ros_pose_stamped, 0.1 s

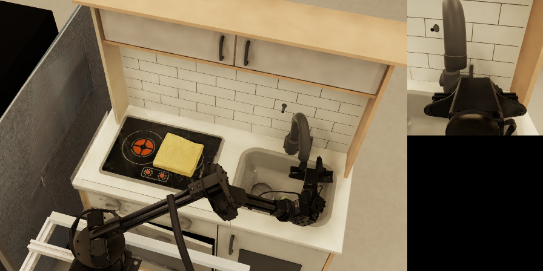R 390 -353 63, 99 13 -7, 14 -99 9, 25. Camera -333 -337 1066, 56 20 -80, 34 -94 0
pose: {position: {x: 0.3902, y: -0.3525, z: 0.0632}, orientation: {x: -0.726, y: -0.081, z: -0.683, w: 0.015}}
gripper: {position: 0.0247}

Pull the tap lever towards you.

pose: {position: {x: 0.4069, y: -0.3474, z: 0.0647}, orientation: {x: -0.675, y: -0.022, z: -0.737, w: 0.016}}
gripper: {position: 0.0236}
